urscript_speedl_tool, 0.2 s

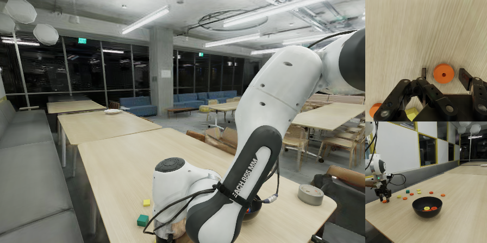R -32 538 375, 0 100 0, -65 0 -76, 58. Camera 550, 0 24 97, 100 -1 0

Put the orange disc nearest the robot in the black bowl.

speedl(in_tool([-0.001, 0.002, -0.001, 0.00, 0.00, 0.00]), a=5)
rq_move(89)
